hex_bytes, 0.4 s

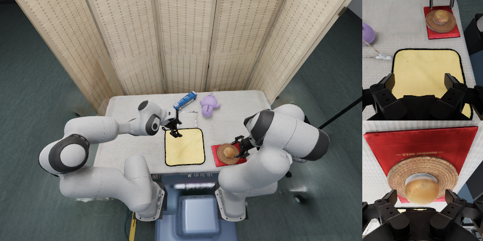R 348 1076 435, -57 82 -6, 8 -1 -100, 85. L -16 941 524, 57 82 2, 3 0 -100, 85. Camera 1135, -1 85 53, 100 1 0

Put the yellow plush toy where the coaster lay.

65B3567E96F29AE45F0007F27F48098097ED7FE016
